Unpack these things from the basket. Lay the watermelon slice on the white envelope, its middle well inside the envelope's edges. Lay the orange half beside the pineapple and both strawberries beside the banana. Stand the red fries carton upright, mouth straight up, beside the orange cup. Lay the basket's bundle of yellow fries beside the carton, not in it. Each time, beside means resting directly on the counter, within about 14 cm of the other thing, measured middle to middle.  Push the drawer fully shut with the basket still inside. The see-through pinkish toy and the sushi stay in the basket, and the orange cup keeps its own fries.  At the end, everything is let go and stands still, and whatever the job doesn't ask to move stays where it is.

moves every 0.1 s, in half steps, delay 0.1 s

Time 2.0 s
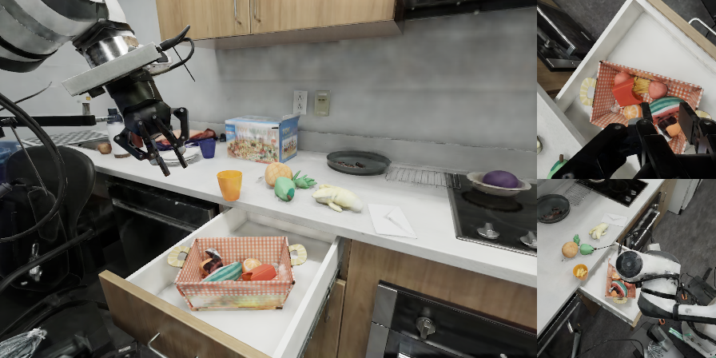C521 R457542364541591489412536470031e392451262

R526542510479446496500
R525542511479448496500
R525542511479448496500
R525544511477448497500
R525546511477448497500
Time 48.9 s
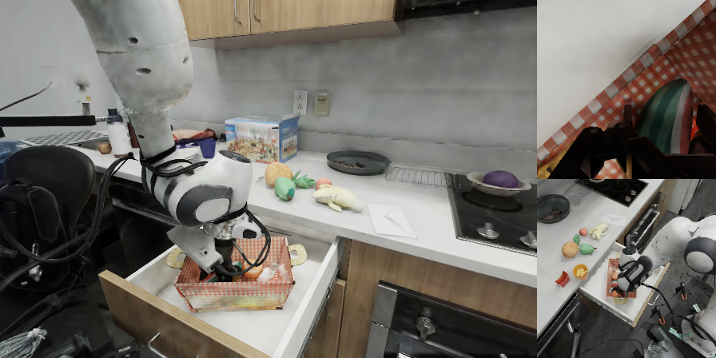C521 R462623377478597504425481563062e446465316

R505510507
R507508506
R507506506
R507504506502498495460
R507504506502498495460
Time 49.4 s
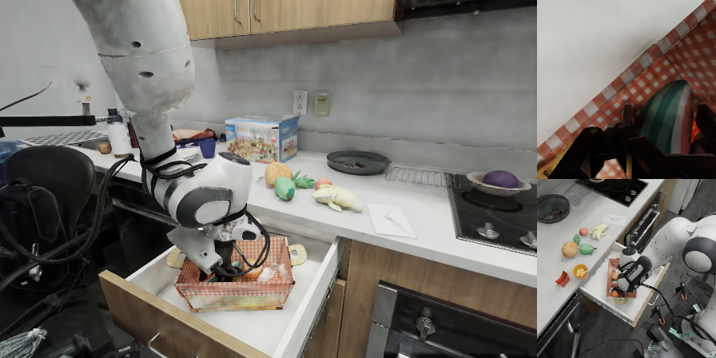C521 R462624378478598504424481562055e447466316

R505504502500498496460
R504504500501500497460
R504504498499500498460
R504502498500500500460
R501500497500500500460
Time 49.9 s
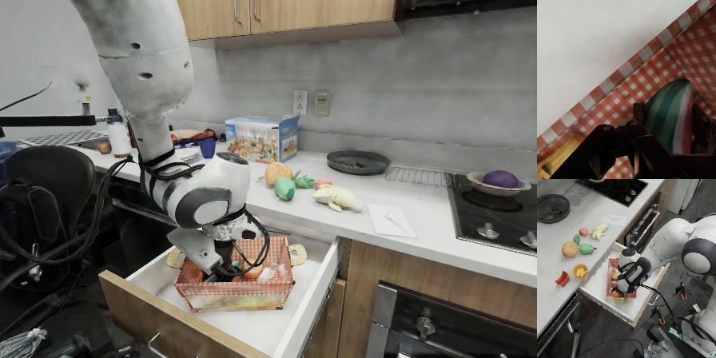C521 R463624378480598504424482562046e446466317

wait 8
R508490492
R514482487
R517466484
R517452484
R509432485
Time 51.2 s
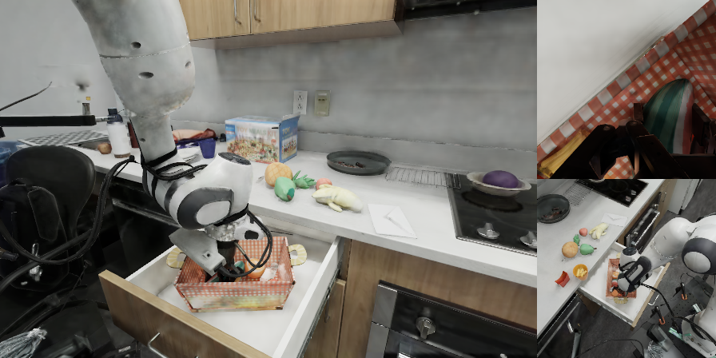C521 R466623377481598505423482562046e445464315

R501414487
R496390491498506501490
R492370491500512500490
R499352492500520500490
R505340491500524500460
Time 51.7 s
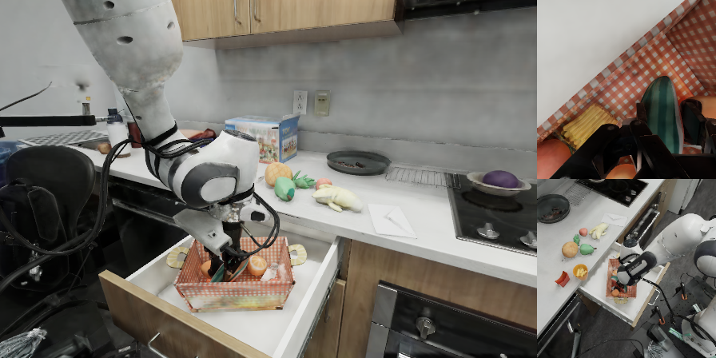C521 R469608378482598506425482563034e439458308

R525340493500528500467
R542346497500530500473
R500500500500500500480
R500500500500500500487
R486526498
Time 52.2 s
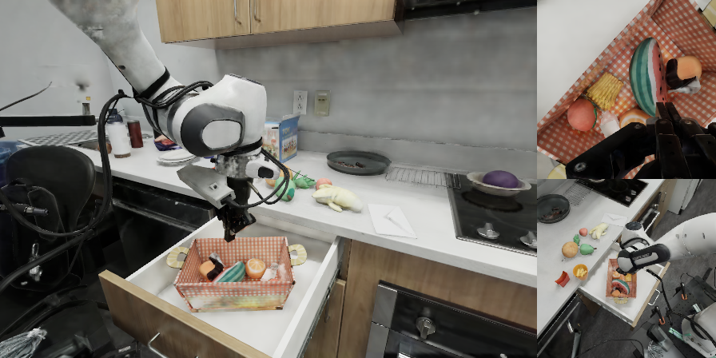C521 R475590378485598508429483569000e428452299

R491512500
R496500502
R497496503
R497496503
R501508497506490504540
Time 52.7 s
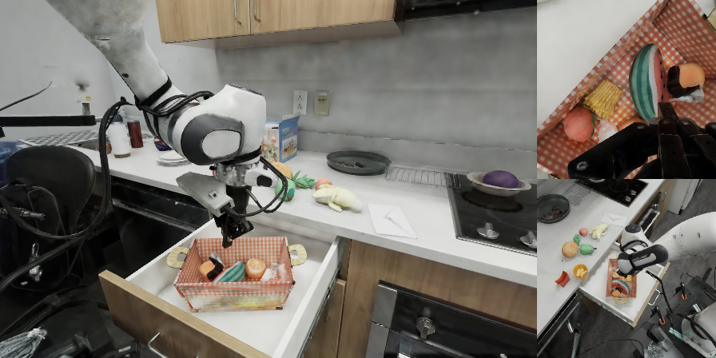C521 R474592378484598508429483569001e431453301

R506520489512482508540
R510540489516478511540
R510554489516480512540
R507560495514482511540
R503552501511486510535
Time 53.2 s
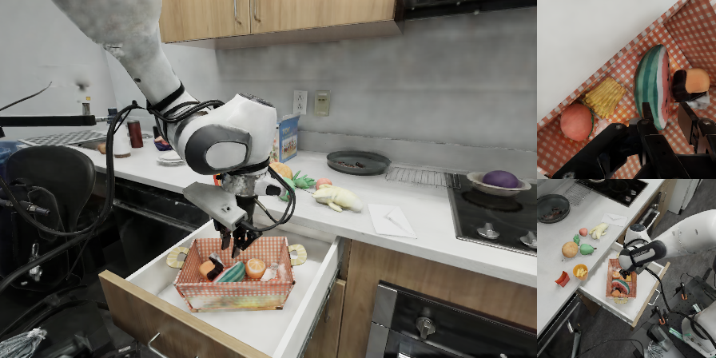C521 R476599375478597512422475557043e435455302

R496542511510490509526
R492532517510492509517
R494524520510494507508
R493520518510496507500
R495518518509496505500
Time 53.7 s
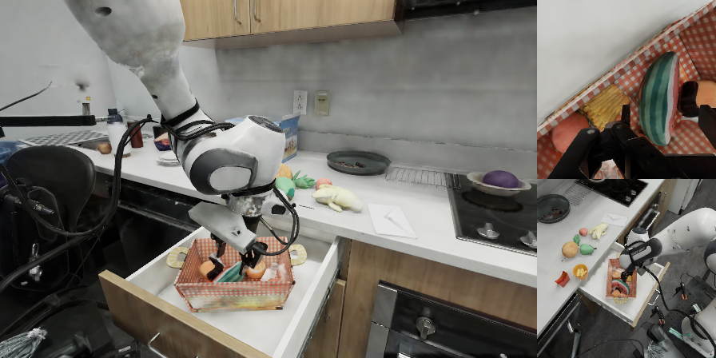C521 R475605375475596513419471551065e440457305

R495518518509496505500
R495518518509496505500
R496514515507498506500
R498510514507500506500
R499504513506502504500
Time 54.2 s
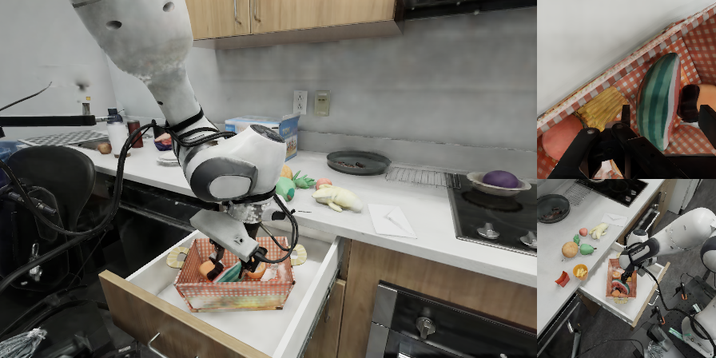C521 R475608376473595515418469548065e442459306

R499500513506502504500
R499498513503504503500
R499498513
R498500510
R499502507
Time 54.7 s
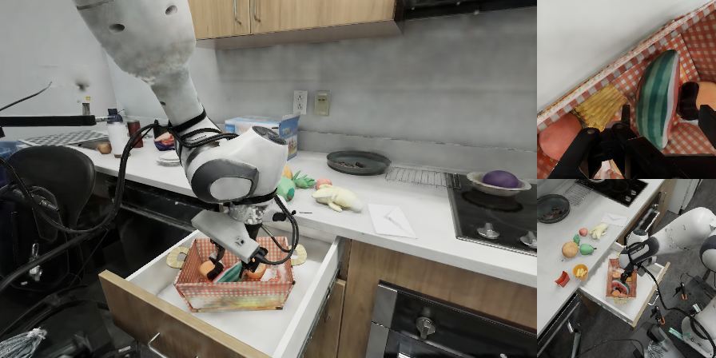C521 R475608377473595516418468548065e443459306

hold
hold
hold
hold
hold
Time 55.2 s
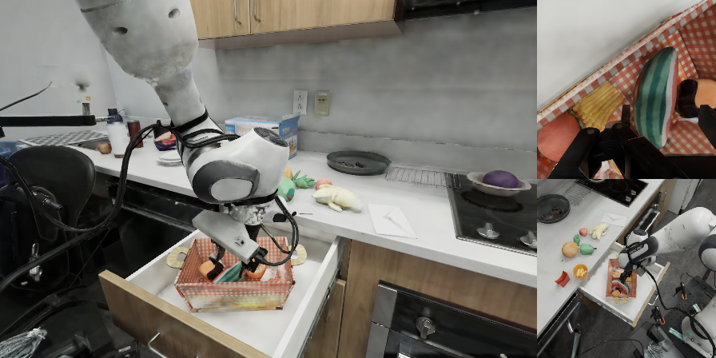C521 R475609378472595517419467549065e445460307

hold
R495516502
R489532505502498499500
R484548509
R482556508
R485546505
R489536505
R492528506
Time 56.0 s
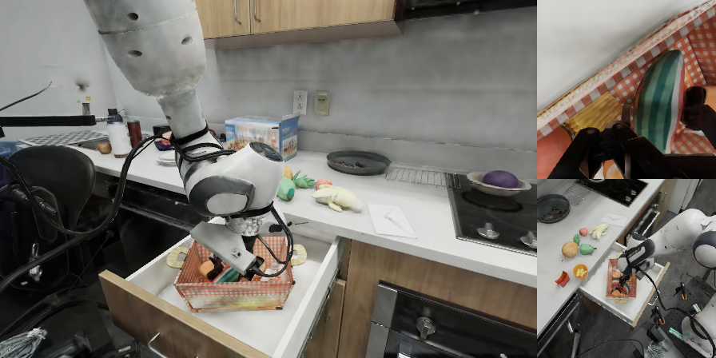C521 R472617378472594517419467548065e449463309

R492524508
R491524510
R492518508
R492518508
R494518507
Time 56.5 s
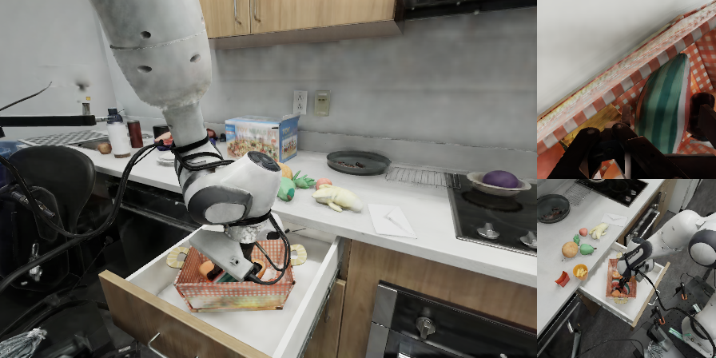C521 R471620379472594517419467548065e451466311

R494516507
R494514507
R496514506
R495514504
R495516504
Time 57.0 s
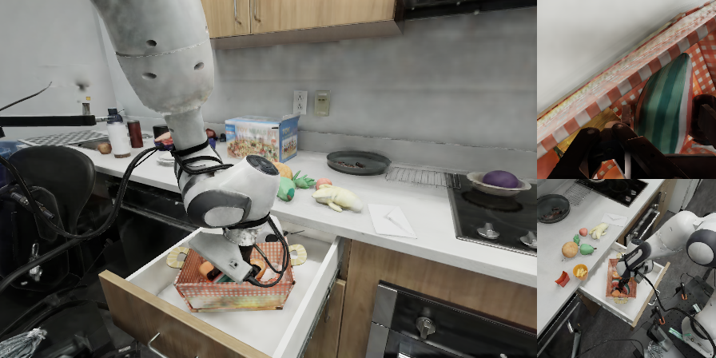C521 R471622380472594518419467548065e452467312

R496512502
R496510502
R499506503
R499504503
R499502503499500498460
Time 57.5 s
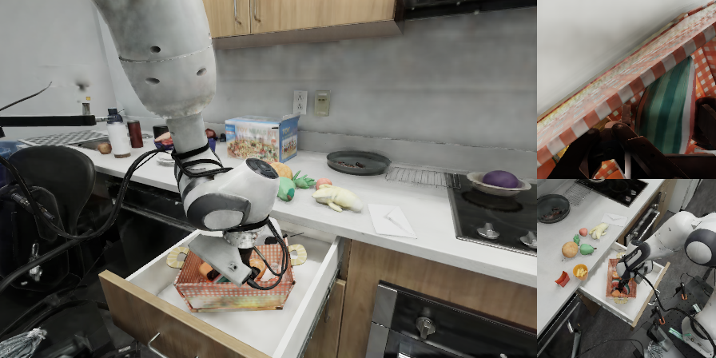C521 R470623380471594518419466548065e453468313

R499502503499500498460
R498502501499500498460
R500502500499500498460
R501502497497500499460
R502502495498500501460
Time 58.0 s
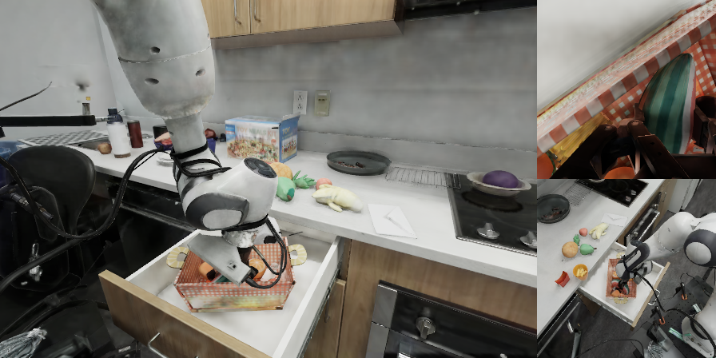C521 R470623381472594518418467548044e453468313

R500502496498500501460
R501500497
hold
hold
hold
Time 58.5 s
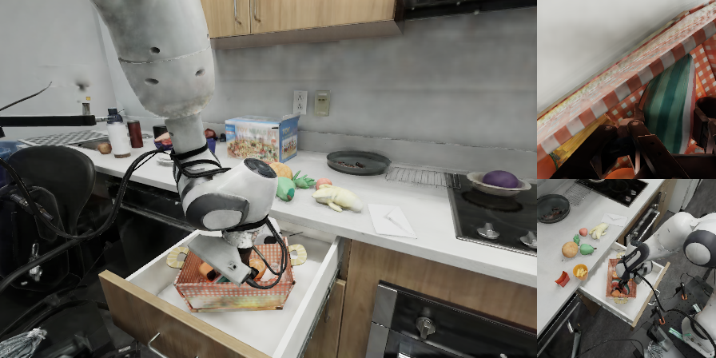C521 R470623380472595517418467548044e452468313

hold
hold
hold
hold
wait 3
R501484497
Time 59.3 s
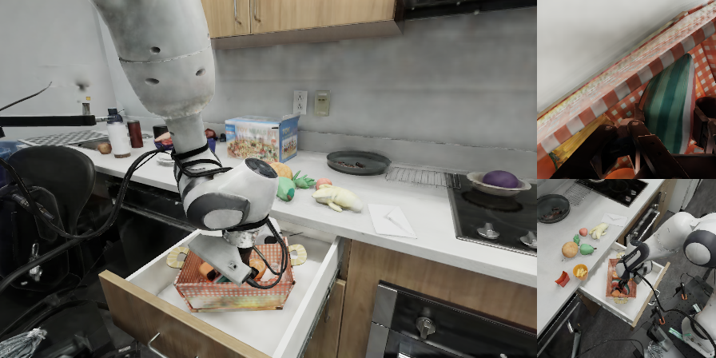C521 R470623380472594517419467548044e452467313

R505468496
R508450494
R511436491
R513412490500506496490
R512394488500512496490
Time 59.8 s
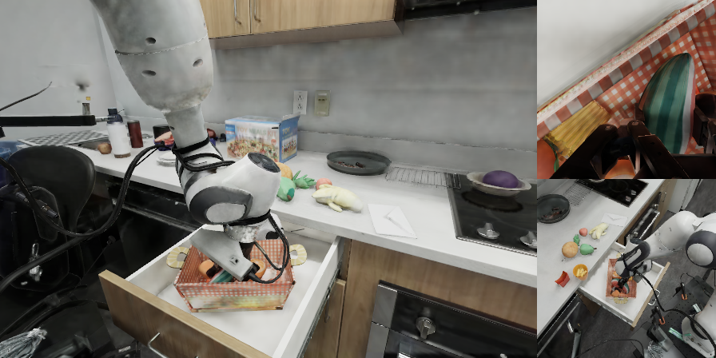C521 R472616382471594517419466549044e448464310

R518370486499520494490
R521352484499526494490
R536346482499532494490
R549348483499534494490
R571364486499534494490
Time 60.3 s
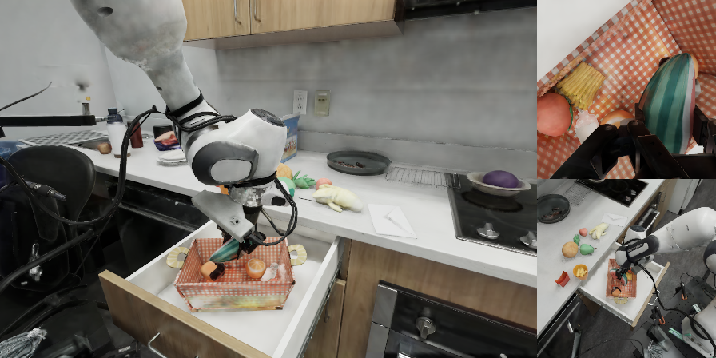C521 R478595383476595521426468560044e438456304

R589382494500532496490
R596412499500528496490
R599440502499522498490
R596460506499518498490
R596474510497514499490
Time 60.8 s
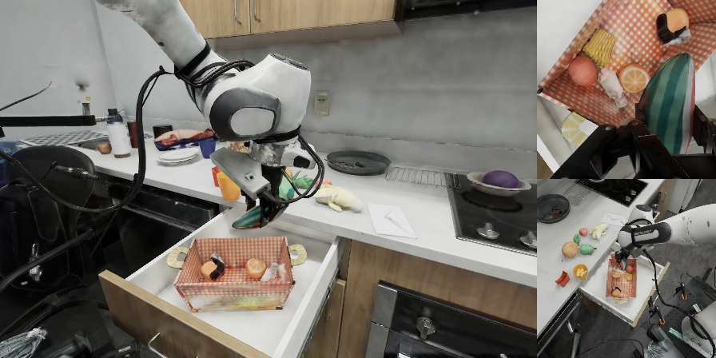C521 R494577384483595526437469572043e433453298

R599482516497514499490
R600486519498514501490
R604488522500514500490
R606488521500512500490
R606488521500512500490
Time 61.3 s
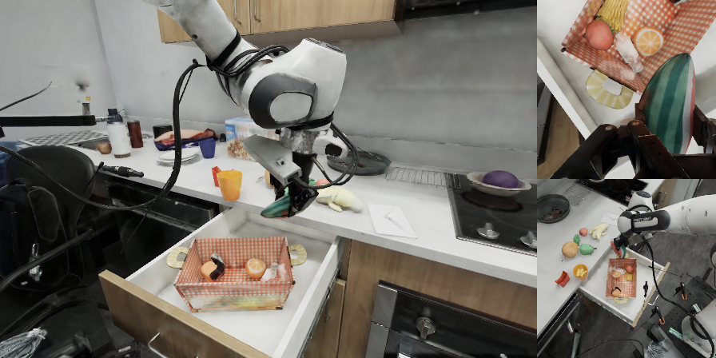C521 R513572387486595528445470578043e441457301

R606490523500512500490
R606490523500512500490
R607492525500512500490
R609494524501514502490
R610494526501514502490
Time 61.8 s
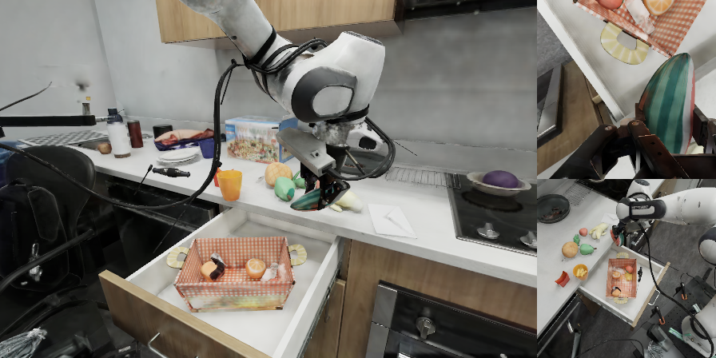C521 R531570391489595529452469582043e451463304

R610496526501514502490
R612498527500514500490
R612500527502514499490
R613500529502514499490
R613504529503516501490
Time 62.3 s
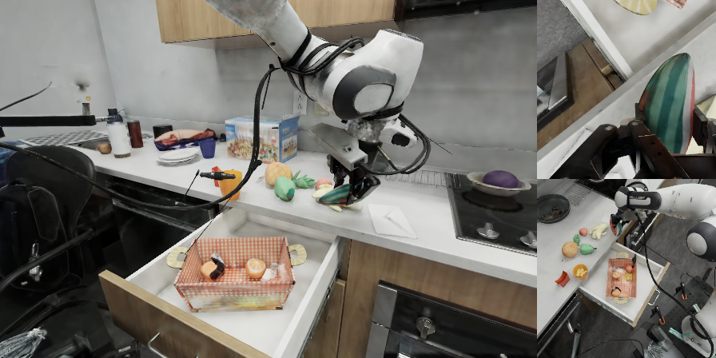C521 R549569394492595531460468586043e461472308

R615506528503518501490
R615508528503520501490
R615518528502518499490
R609526529502514499490
R599530526502510499490
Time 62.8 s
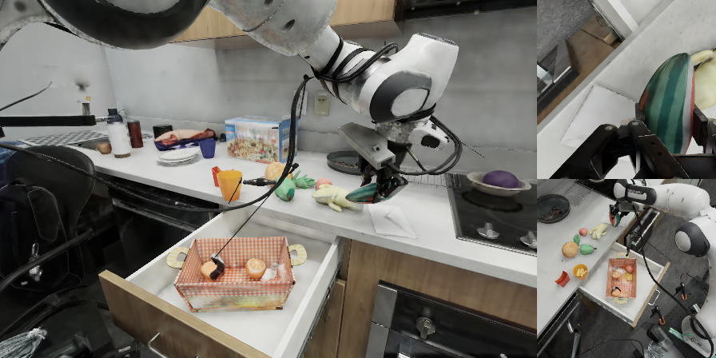C521 R566572398494594533469467589043e470485312

R575542522502506499490
R553546516
R535544511
R525526507
R520518506
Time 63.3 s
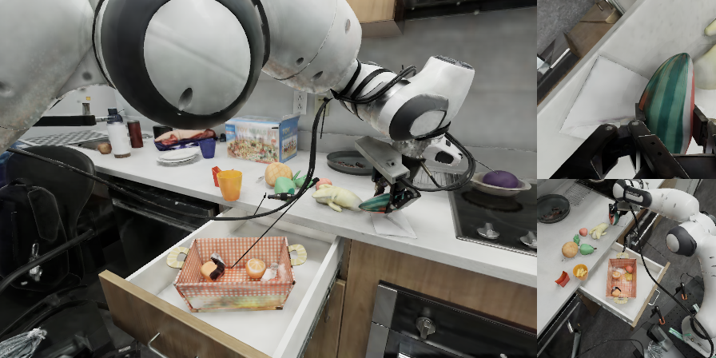C521 R572580400494594533471466590043e476495315

R518512505
R517512504
R516510502
R519512503502502495490
R519512503501502493490
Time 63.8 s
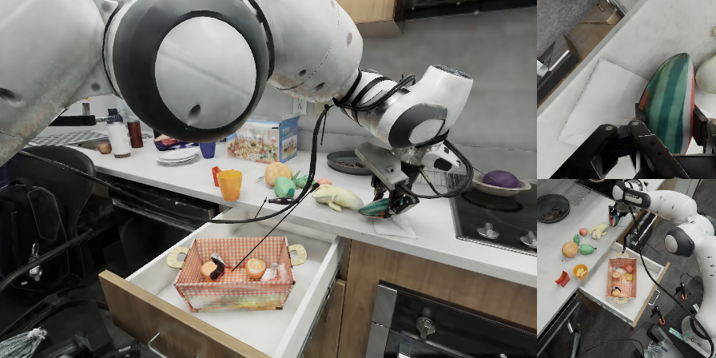C521 R572583400493594533471466590043e476497316

R521510502501502493490
R519510503501502493490
R519510503502502495490
R518508501502502495490
R518506501502502495490
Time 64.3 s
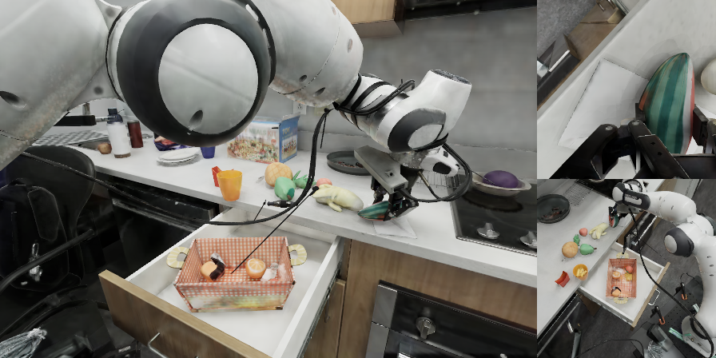C521 R572584400493594533472466590043e477498316

R518504501501502493490
R519502503501502493490
R518502501502502495526
R513502501502500495526
R509502500501500497526
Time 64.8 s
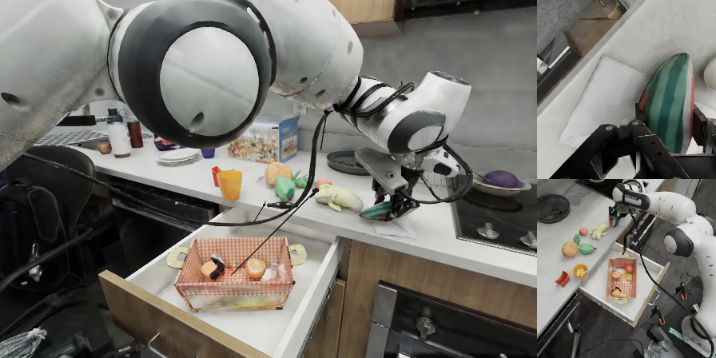C521 R574585400495594533471467590054e477499316

R506502499501500497518
R502500499500500500510
hold
hold
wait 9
R498472496
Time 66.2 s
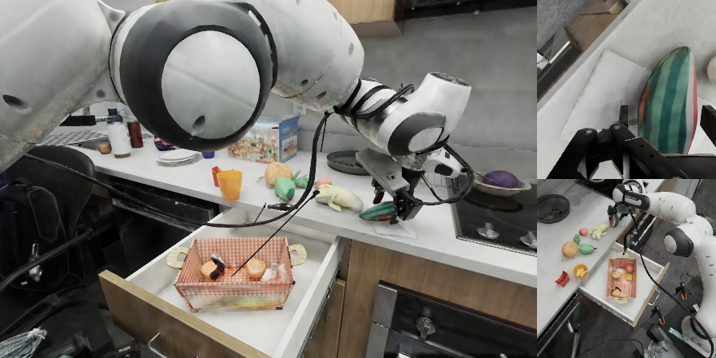C521 R574585400496594534471467590069e477498316

R500446491
R490436487500486496500
R475434483500472491500
R444452481499458487500
R418470477499450487500
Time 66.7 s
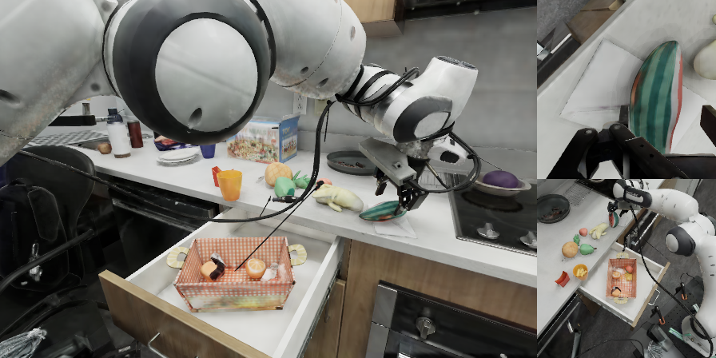C521 R574576400496594534462467586069e476495314

R399490474498446486500
R396500472499444483500
R390508468499446483500
R384514464499448483500
R399512464498460486500
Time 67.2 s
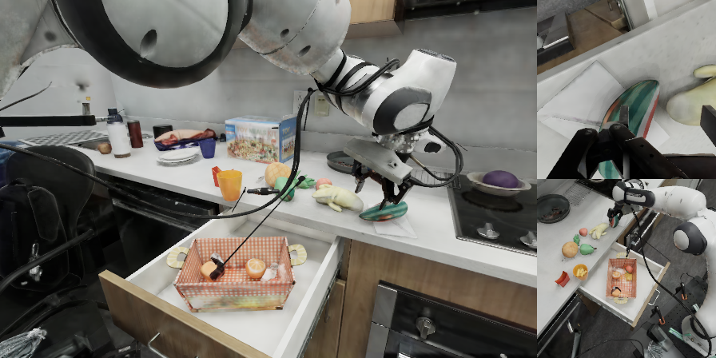C521 R560576400492594533434470569069e471484311

R397512460500462485500
R395514459499462483500
R401514458500466485500
R396516458500464485500
R394518457500462485500
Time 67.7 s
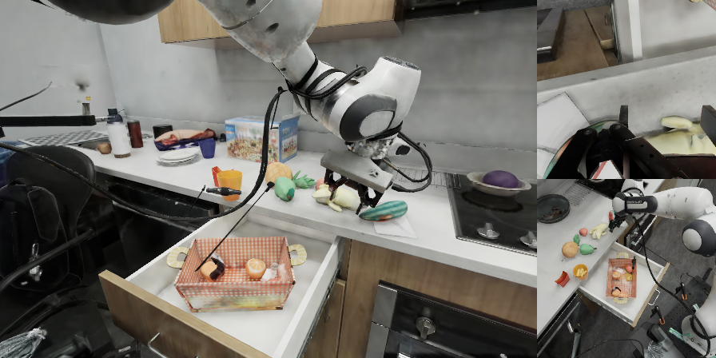C521 R542580398490594532416475549069e464474307

R401518458500464485500
R398522457500464485500
R396524456502464484500
R402522456502466484500
R401524454502466484500
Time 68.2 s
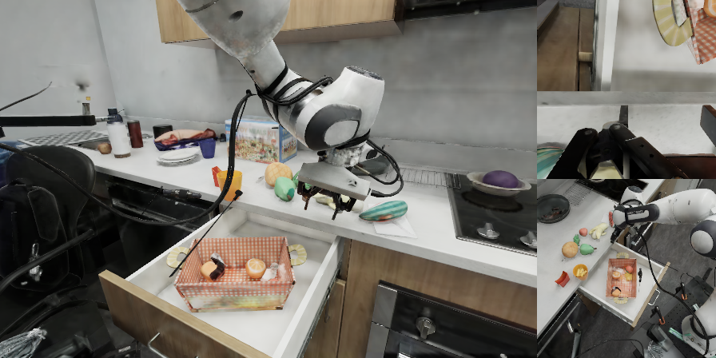C521 R526584397489595530406480528069e458468305

R399526455502464484500
R406524454502466486500
R404528455502464486500
R404530455504464485500
R415526456505468487500
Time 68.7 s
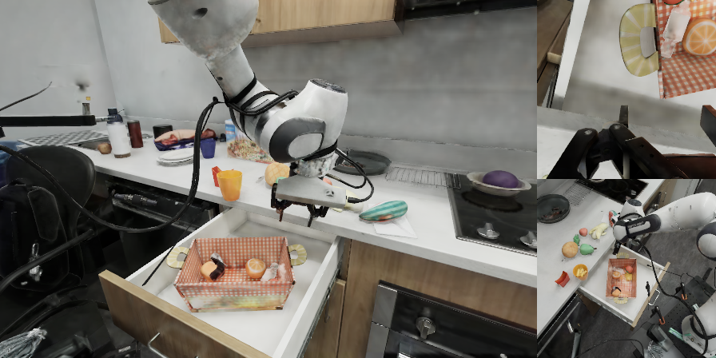C521 R512590395488595528401486506069e454464303

R417530456504464485500
R422534456504460485500
R424542457505454482500
R425548459505452482500
R435554461505450482500
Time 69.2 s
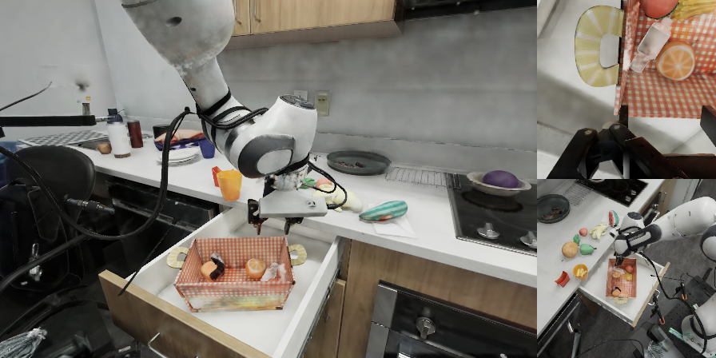C521 R497597394487595528403494475069e452463303

R445558463505450482500
R463546466502464486500
R476550469502464486500
R483550472503464488500
R487546475503468488500
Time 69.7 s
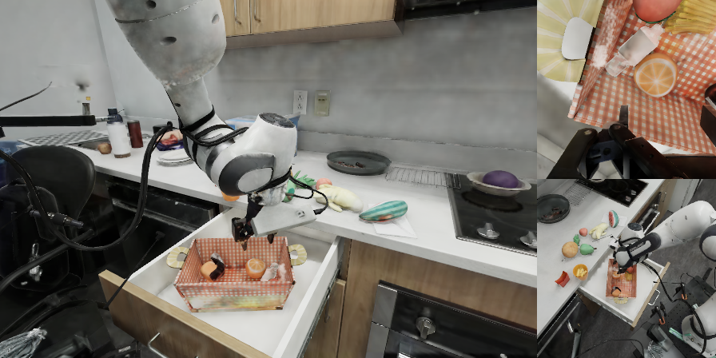C521 R490605392486596526412500452069e454464304

R490546478504474489500
R492542482503482492500
R494536481503486492500
R496532482501490493500
R499530483501490493500
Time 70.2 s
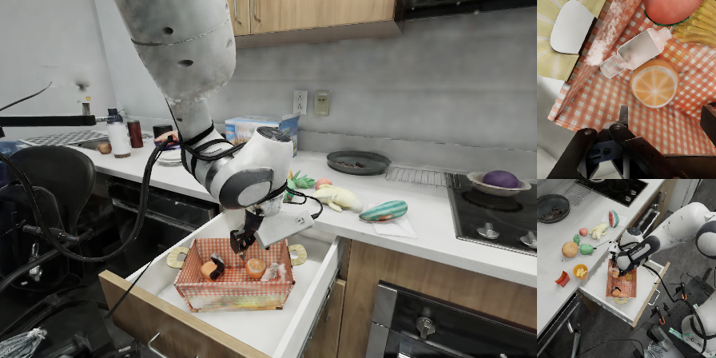C521 R488610392485595526418503443069e458467305

R501530482501492493500
R502530484501492493500
R504526483501494493500
R505520482499496494500
R505516482499496494500
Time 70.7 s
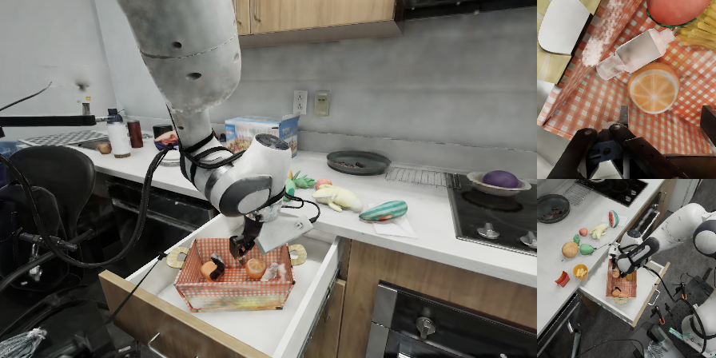C521 R488613393485595526420504441069e459469305

R506512484499496494500
R506510484499498494500
R505510482499498494500
R504508483
R498506486
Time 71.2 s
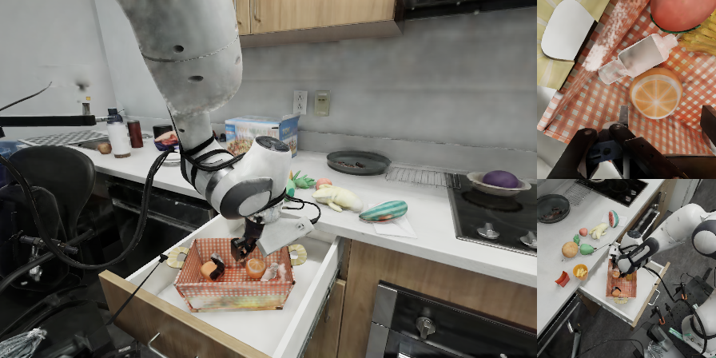C521 R489614392486596526420505440069e460469306

R495504489
R494500492
R498498495
R498494496
R501494497
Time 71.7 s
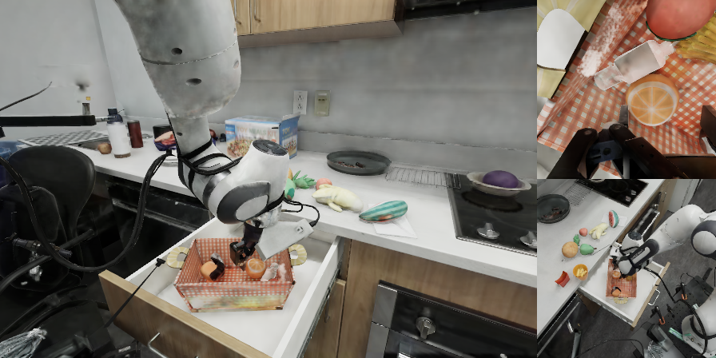C521 R488615391487596526421506439069e459469306

R501494497
R501494497
R499494498
R499496498
hold
hold
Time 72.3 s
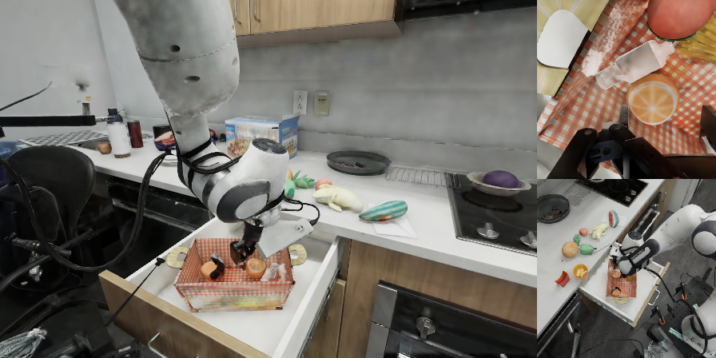C521 R489615391488596526421506439069e459469306

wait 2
R503514507503500503500
R508528514503498503500
R508528514503498503500
R508536518
R508538523
R508540527
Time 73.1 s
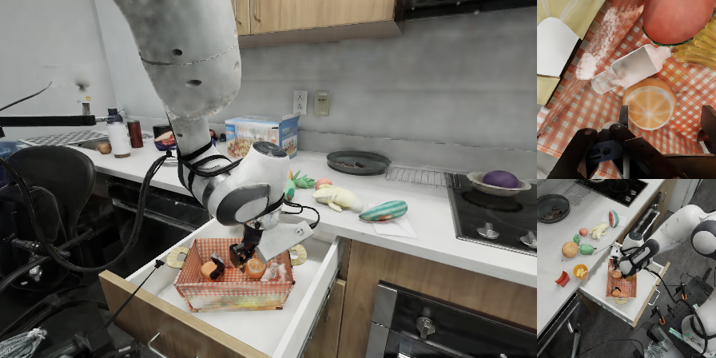C521 R488617390487596526421505439069e460470307

R507540530
R508534527
R508534527
R509532526
R510530524
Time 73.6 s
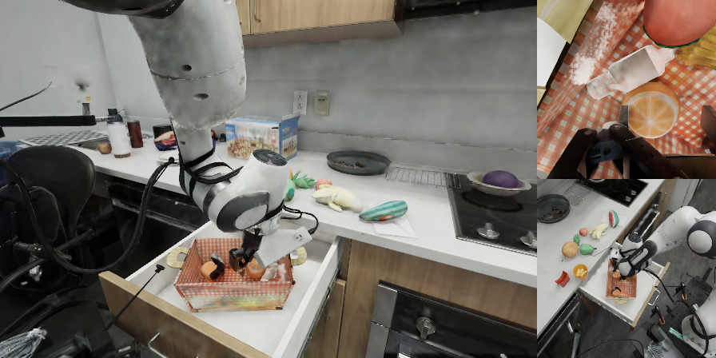C521 R488621391486596526421505439069e462473308

R510528524
R510528522
R510528522
R510528522
R510524522
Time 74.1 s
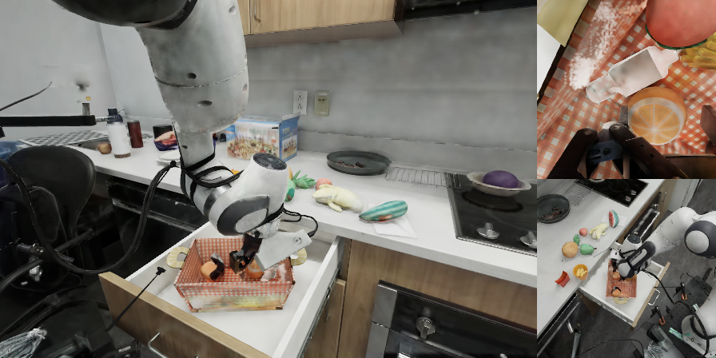C521 R487623392486596526420505440069e463474309

R510522522
R511518519
R511518519
R511518519504496498460
R510518518504496498460
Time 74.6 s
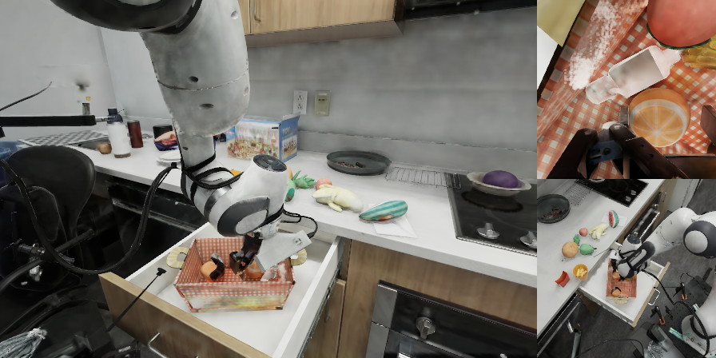C521 R488623393486595527421505439061e464475310

R509516516504498498460
R507514510502498499460
R503508507500500500460
R502504504500500500460
R498502501500500500460
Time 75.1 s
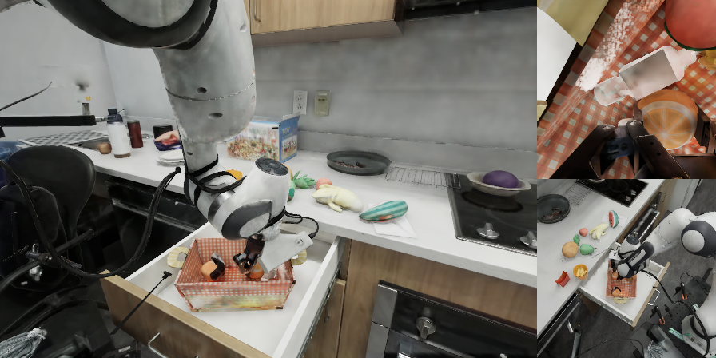C521 R489625394487595528422507438046e465477310

R497502499
R497502497
R497502497
R497502497
R497502497
R497502497
R497502497
R497502497
R497502497
R497502497
R497502497
R497502497
R500480491
R502458486
R505432482
R506406478
R501370478500504500490
R495342478
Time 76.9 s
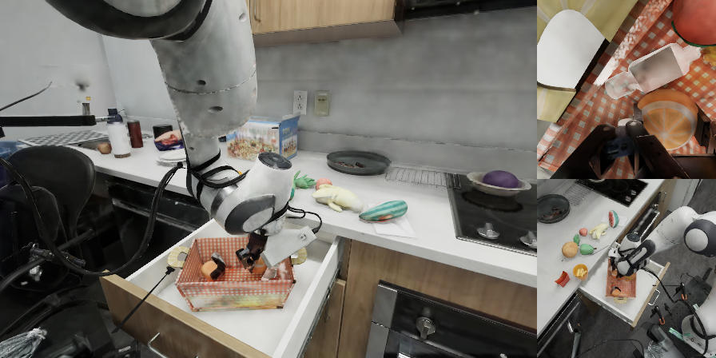C521 R492616396487594530421509439046e461472306

R486326484497506499490
R479320487497508497490
R476326500497510497490
R474334509497510497490
R473352529497510497490
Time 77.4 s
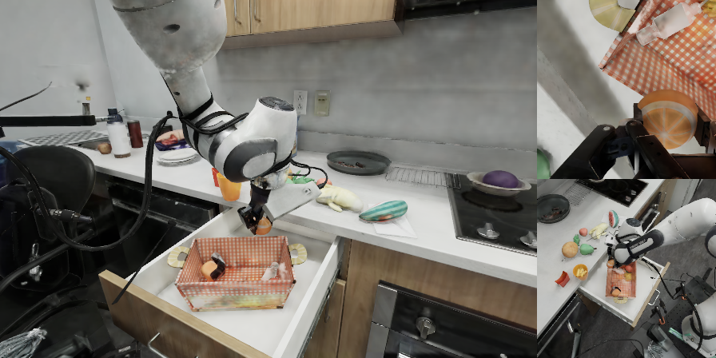C521 R493589401490594533420512442046e451461300

R477364552497510499490
R481392565498510501490
R482416573496508502490
R482436573496506502490
R489462549496504502490
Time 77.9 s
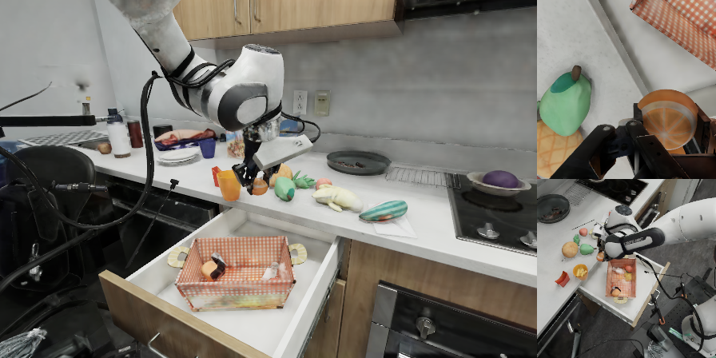C521 R491569415495594534417515446046e442457301

R493470553497504503490
R496474561497506503490
R498468575497506503490
R495474559497504503490
R493472564
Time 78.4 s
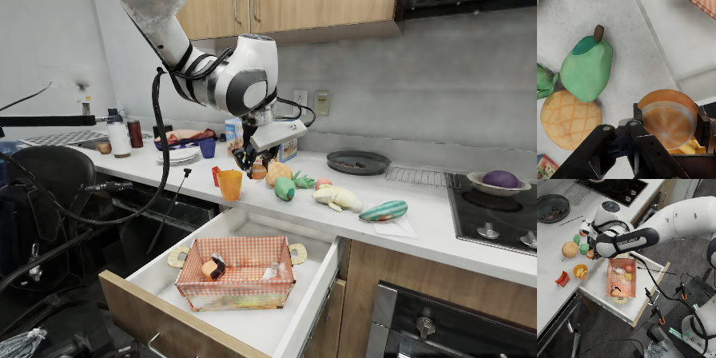C521 R491564428497593535416517448046e445460307

R497470569497504503490
R499466581
R498472564
R497472569496504502490
R500472574
